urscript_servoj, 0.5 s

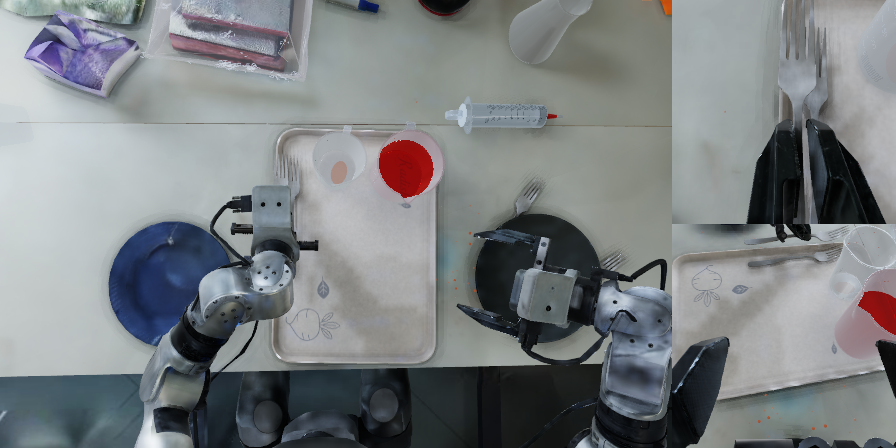R joints -19 -75 -14 -4 32 27 89, 261 -207 194, 27 74 -61, 96 -27 10, 82. L joints -50 17 -26 4 -88 54 72, 365 34 51, 63 -5 -77, -7 -100 1, 5. Camera 301 -15 722, 5 -5 -100, -6 -100 5
servoj([-0.3281, -1.3095, -0.2432, -0.0774, 0.5618, 0.4697, 1.5584]) # right
rq_move(0) # right
servoj([-0.8651, 0.2948, -0.4517, 0.0621, -1.5345, 0.9392, 1.2517]) # left
rq_move(240) # left

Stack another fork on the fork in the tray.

servoj([-0.8396, 0.2972, -0.4815, 0.0835, -1.4673, 0.9043, 1.1885]) # left
rq_move(255) # left
